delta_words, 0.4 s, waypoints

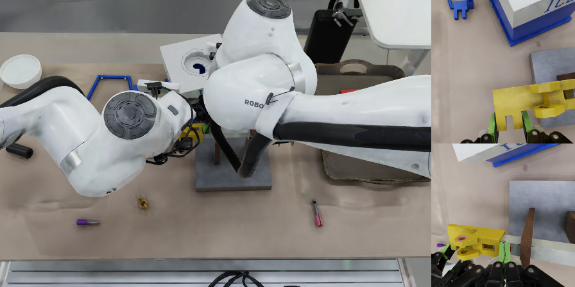R -9 685 448, -27 96 -1, 96 27 5, 0. L -105 726 410, 1 93 36, 100 -1 1, 33. Camera 858, 1 86 51, 100 -2 0

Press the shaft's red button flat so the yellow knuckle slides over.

R left 1 up 28 away 1 tipnear 1 open 1 L right 2 away 1 tipaway 0 close 33
